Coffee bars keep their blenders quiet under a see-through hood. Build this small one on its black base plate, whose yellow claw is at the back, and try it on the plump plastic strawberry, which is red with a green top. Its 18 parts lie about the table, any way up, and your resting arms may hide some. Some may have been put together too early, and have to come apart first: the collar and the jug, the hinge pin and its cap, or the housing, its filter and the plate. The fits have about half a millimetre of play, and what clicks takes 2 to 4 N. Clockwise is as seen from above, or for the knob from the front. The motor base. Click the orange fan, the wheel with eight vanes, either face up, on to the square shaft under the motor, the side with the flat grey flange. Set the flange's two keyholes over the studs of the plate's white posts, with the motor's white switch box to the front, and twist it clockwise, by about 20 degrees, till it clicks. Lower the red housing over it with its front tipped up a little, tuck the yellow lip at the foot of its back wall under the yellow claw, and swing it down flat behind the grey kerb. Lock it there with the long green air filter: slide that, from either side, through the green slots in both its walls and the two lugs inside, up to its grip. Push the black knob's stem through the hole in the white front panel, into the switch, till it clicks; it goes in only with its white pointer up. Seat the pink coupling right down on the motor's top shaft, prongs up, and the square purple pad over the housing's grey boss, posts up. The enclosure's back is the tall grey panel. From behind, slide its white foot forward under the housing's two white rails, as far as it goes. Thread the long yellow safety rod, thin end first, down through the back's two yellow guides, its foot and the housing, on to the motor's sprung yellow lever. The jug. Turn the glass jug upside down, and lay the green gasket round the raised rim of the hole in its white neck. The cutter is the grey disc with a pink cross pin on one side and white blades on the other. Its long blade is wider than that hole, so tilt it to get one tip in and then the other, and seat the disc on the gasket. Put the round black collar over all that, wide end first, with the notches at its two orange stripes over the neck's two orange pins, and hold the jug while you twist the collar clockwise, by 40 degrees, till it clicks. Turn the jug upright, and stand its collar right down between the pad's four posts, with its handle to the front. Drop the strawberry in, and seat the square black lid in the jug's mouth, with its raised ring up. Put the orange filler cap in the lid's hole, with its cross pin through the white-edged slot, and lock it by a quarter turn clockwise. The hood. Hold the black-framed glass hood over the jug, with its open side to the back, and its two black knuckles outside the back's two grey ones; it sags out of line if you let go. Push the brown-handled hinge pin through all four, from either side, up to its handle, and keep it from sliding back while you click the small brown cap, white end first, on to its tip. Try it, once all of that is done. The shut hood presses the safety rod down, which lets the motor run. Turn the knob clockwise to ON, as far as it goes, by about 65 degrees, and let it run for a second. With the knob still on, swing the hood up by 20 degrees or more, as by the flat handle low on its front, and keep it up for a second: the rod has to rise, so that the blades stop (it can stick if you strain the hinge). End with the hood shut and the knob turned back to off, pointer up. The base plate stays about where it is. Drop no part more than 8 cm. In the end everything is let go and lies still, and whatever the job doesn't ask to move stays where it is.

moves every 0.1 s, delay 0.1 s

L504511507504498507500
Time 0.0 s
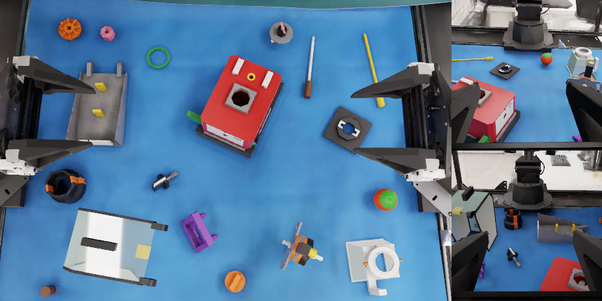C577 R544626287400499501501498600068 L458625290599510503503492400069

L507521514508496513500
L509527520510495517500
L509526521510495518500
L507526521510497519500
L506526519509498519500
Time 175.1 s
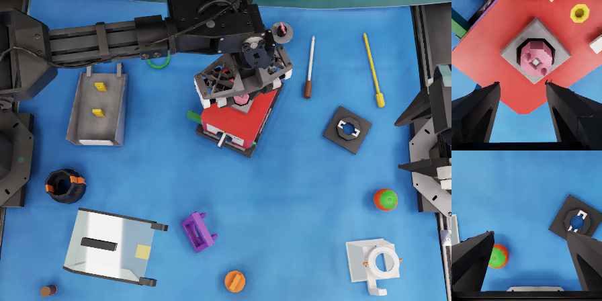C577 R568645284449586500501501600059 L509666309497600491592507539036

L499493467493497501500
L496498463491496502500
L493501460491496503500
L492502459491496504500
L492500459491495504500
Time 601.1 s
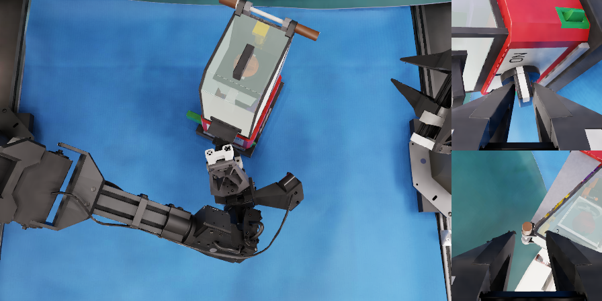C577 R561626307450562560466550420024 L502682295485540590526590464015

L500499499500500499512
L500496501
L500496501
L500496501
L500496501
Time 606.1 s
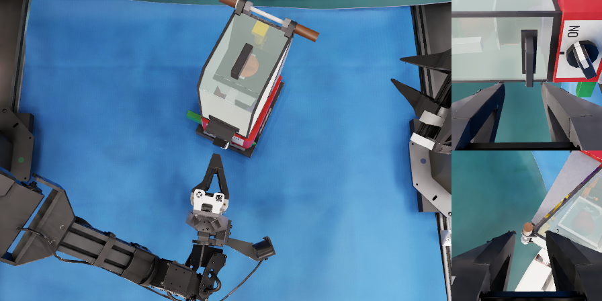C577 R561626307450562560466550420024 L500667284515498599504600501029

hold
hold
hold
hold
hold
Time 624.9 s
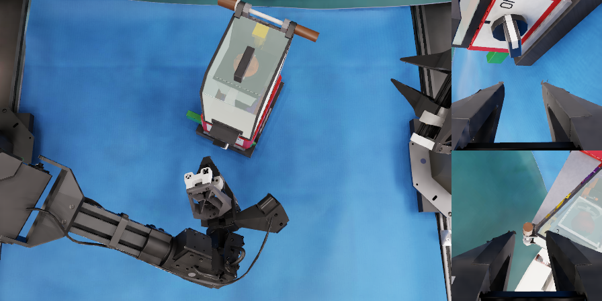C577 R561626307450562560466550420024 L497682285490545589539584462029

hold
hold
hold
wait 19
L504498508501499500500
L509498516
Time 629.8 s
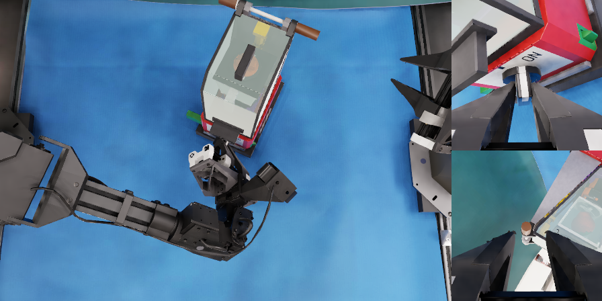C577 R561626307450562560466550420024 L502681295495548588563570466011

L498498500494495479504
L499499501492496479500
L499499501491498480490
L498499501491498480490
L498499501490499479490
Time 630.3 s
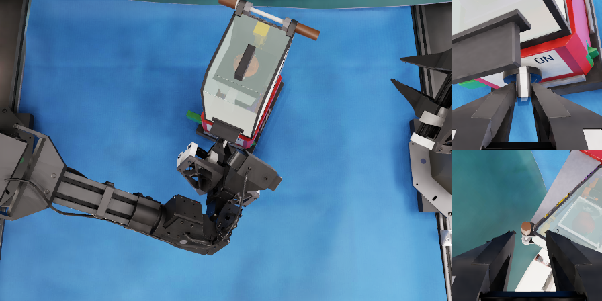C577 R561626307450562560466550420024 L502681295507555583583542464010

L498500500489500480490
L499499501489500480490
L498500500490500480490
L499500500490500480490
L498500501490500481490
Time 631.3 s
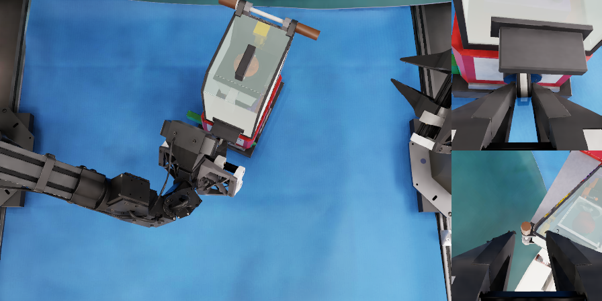C577 R561626307450562560466550420024 L502681295543562566590479461010

hold
L498500501
hold
L499500500499499500520
L499500500500499500520
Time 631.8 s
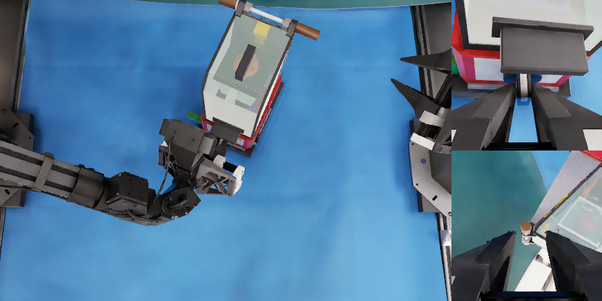C577 R561626307450562560466550420024 L502681295544562565589478461012

L498500500500499501515
L499500497
L500499496
L500499497
L501499496
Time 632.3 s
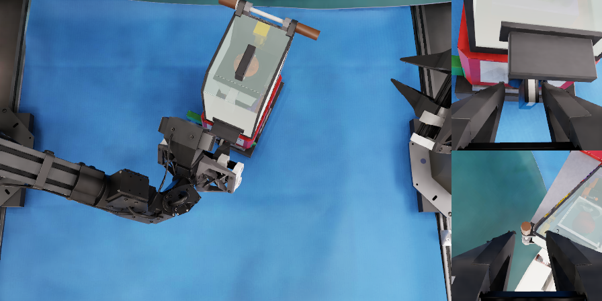C577 R561626307450562560466550420024 L501681297542562566590478463029

L495500484
L490500472
L491499474
L491496476
L490494482
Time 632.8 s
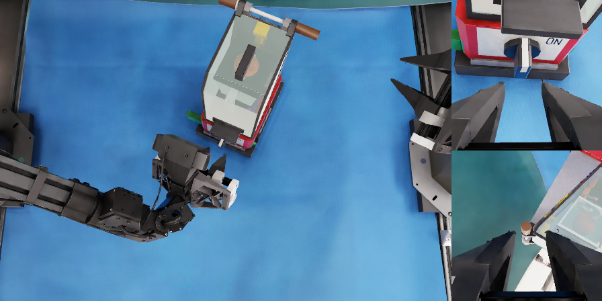C577 R561626307450562560466550420024 L499681289543562566590479462029

L491493483
L492494483
L494497489
L494491488
L493486486
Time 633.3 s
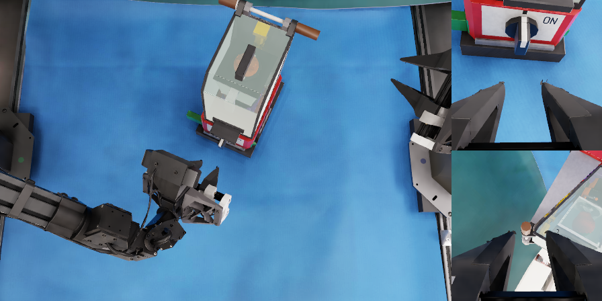C577 R561626307450562560466550420024 L496678283542562566590479462029

L495488488
L499493492
L501497496
L502499498
L502498498
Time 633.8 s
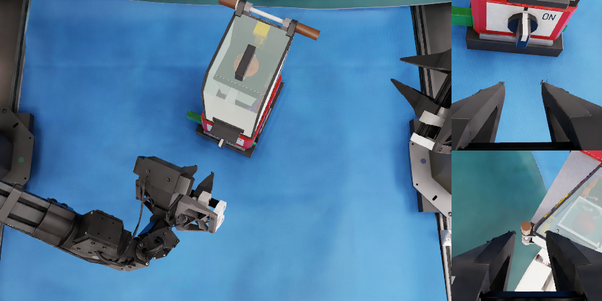C577 R561626307450562560466550420024 L494675280542562566590479463029

L502498498
hold
hold
hold
hold
hold
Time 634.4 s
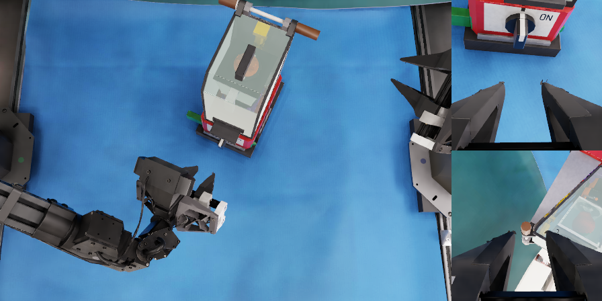C577 R561626307450562560466550420024 L494675280542562566590478463029

hold
hold
hold
hold
hold
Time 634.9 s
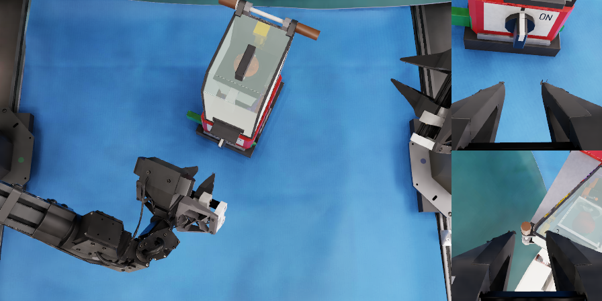C577 R561626307450562560466550420024 L494675280542562566590478463029

hold
hold
hold
hold
hold
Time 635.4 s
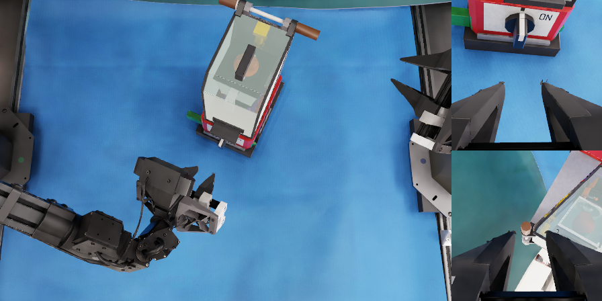C577 R561626307450562560466550420024 L494675280542562566590478463029

done
